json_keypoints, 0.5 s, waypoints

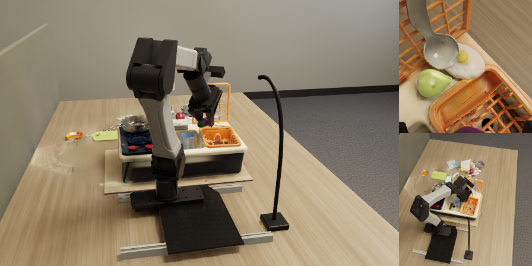R 228 -162 152, 42 -41 -81, -65 -76 5, 32. Camera -903 115 597, 90 -20 -38, -22 -98 1
{"arm": {"points": [178.4, -112.8, 249.4, 245.4, -142.7, 151.0, 211.6, -181.7, 153.4]}}

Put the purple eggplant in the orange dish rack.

{"arm": {"points": [193.4, -133.9, 238.4, 208.3, -201.1, 137.9, 167.2, -203.0, 141.6]}}
